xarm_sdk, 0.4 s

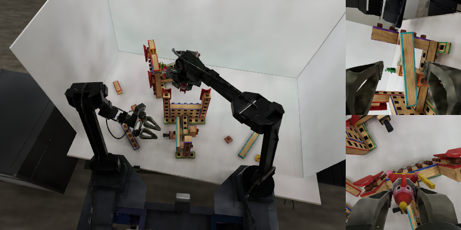R 376 19 253, 19 -1 -98, -24 -97 -3, 33. L 188 125 157, -28 -93 -23, -20 29 -93, 57. Camera -197 31 996, 50 3 -87, 7 -100 1
right.set_servo_cartesian([376.1, 19.4, 252.6, -178.1, -10.5, -14.3])
right.set_gripper_position(415)
left.set_servo_cartesian([188.0, 124.6, 157.3, -103.7, -15.8, 166.8])
left.set_gripper_position(719)

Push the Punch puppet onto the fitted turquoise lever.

right.set_servo_cartesian([374.6, 31.7, 243.2, -176.0, -11.8, -13.0])
right.set_gripper_position(0)
left.set_servo_cartesian([184.0, 113.6, 157.0, -99.1, -15.9, 167.6])
left.set_gripper_position(721)
